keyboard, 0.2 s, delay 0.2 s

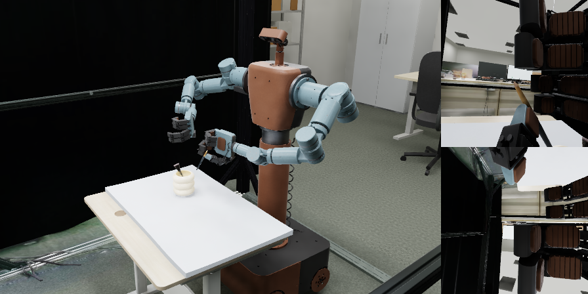R -248 665 1973, -97 24 -4, 4 31 95, 47, tips -74 -71 110, -81 -127 117, -60 -142 115, -14 -81 61, 5 -92 53. L -81 656 1704, -69 14 -71, -68 -45 58, 7, tips -70 86 96, -68 103 102, -43 106 97, -12 82 60, 8 92 53. Camera 884, 0 34 94, 100 0 0

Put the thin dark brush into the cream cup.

R> z3 L> a3 r1 w2 k1 x1
